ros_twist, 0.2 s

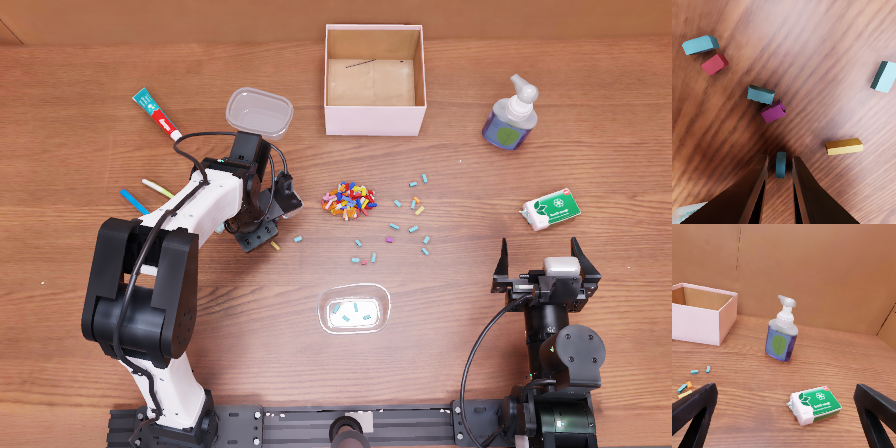R 242 -269 178, 99 -9 -10, -7 -98 21, 91. L 330 176 13, 2 -1 -100, -84 -54 -2, 18. Camera 24 31 909, 34 0 -94, -2 -100 0

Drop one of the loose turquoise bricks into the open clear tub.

right_twist: {linear: {x: 0.000, y: 0.000, z: 0.000}, angular: {x: 0.00, y: 0.00, z: 0.00}}
right_gripper: {position: 0.091}
left_twist: {linear: {x: 0.008, y: -0.001, z: 0.006}, angular: {x: 0.01, y: -0.09, z: -0.01}}
left_gripper: {position: 0.013}
